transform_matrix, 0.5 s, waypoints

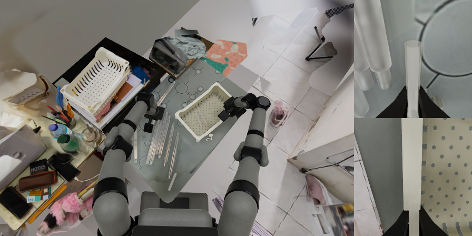R 532 -268 56, -6 17 -98, 74 67 7, 9. L 530 116 12, 13 -2 -99, 23 97 1, 10. Camera 47 6 1154, 39 -1 -92, 2 -100 2
right matrix: -0.668 0.742 -0.061 0.532 0.725 0.667 0.170 -0.268 0.167 0.069 -0.984 0.056; gripper: 0.009
left matrix: -0.964 0.233 0.128 0.530 0.232 0.972 -0.018 0.116 -0.129 0.012 -0.992 0.012; gripper: 0.010

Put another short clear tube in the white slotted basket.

right matrix: -0.667 0.743 -0.061 0.532 0.726 0.666 0.170 -0.268 0.167 0.069 -0.984 0.056; gripper: 0.005
left matrix: -0.964 0.234 0.125 0.527 0.233 0.972 -0.024 0.112 -0.127 0.006 -0.992 0.020; gripper: 0.006
